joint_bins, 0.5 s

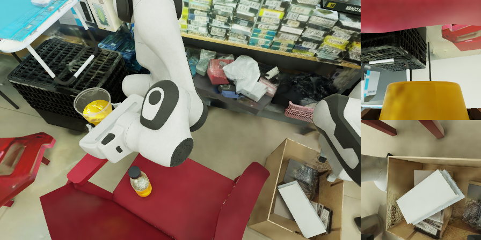R joints -44 -16 -18 -126 -11 84 -48, 329 -226 389, -30 -35 -89, 69 56 -45, 78. L joints -20 -25 15 -129 -50 57 -11, -224 199 535, -43 85 -31, -90 -44 3, 66. Camera -191 -177 997, 28 47 -84, 87 -50 1

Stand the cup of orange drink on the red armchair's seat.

128 128 128 128 128 128 128 255 154 133 151 137 128 136 117 206
